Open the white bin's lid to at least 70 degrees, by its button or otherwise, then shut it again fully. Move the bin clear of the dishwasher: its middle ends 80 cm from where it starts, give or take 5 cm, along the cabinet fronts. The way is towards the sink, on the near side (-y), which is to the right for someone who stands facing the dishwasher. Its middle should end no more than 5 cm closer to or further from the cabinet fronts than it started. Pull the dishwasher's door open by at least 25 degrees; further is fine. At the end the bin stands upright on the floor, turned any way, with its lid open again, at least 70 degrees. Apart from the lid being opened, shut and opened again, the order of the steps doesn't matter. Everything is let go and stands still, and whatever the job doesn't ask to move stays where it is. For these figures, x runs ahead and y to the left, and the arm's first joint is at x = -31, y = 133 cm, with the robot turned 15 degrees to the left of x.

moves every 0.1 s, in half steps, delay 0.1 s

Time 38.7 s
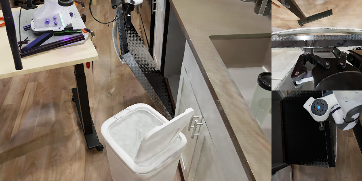C540 R487712649495600494490506599089e450545639

R490506500
hold
hold
hold
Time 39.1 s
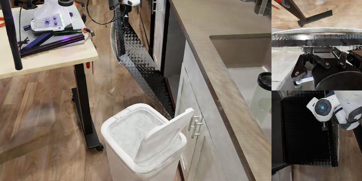C540 R484713648496600494490506599089e449545640

hold
R512474502
R524448503
R532416495494500502500
R530404487490500502500
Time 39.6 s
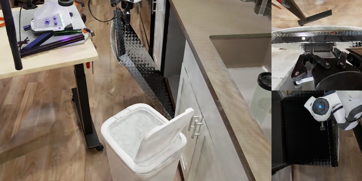C540 R488706649495600494490506599089e445540638

R525394469474498501500
R519386452462498501500
R517386444456498499500
R517390446458498499500
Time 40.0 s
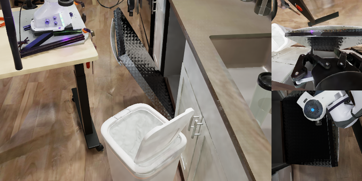C540 R493684642494597474488525596089e430528635

R513420454468500499500
R513440470476500499500
R504476488490498500500
R502492496
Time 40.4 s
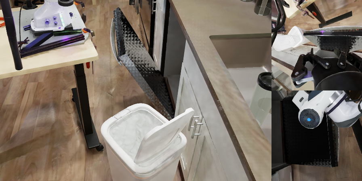C540 R495668634494589455488544589089e423524631

hold
hold
hold
hold
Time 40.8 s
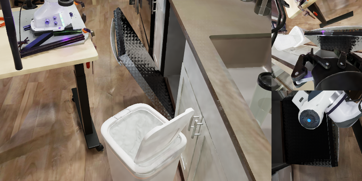C540 R495668634495589455487544589089e422523631

hold
hold
hold
hold
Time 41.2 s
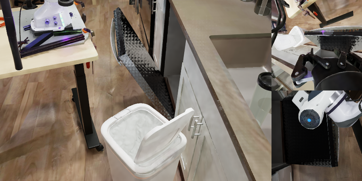C540 R495668634495589455487544589089e422523631

hold
hold
hold
hold
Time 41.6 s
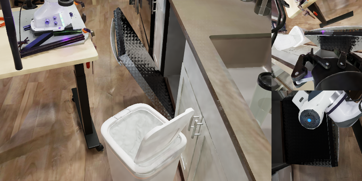C540 R495668634495589455487544589089e422523631

hold
hold
hold
hold
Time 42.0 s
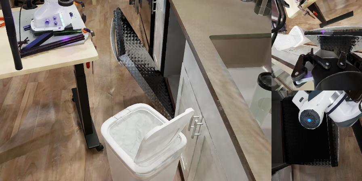C540 R495668634495589455487544589089e422523631

done
